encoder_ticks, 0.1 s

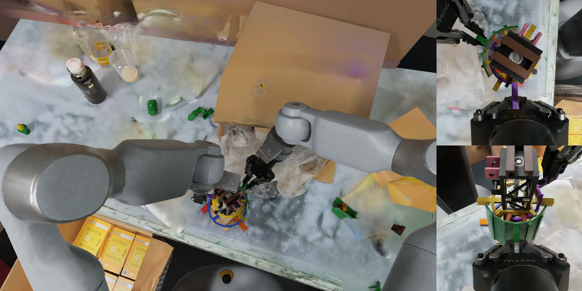R joints -148 -59 84 89 40 7 -58, 385 -54 135, -33 39 -86, 76 65 0, 9. L joints -64 -83 120 -112 -78 26 29, 360 69 177, 0 1 -100, -95 31 0, 11. Camera 151 36 1158, 34 -1 -94, -4 -100 0
365,1375,3003,3059,2504,2126,1388,9,1316,1105,3410,776,1158,2340,2383,11

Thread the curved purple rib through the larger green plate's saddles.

365,1375,3003,3059,2504,2126,1388,0,1324,1112,3401,787,1212,2326,2411,0
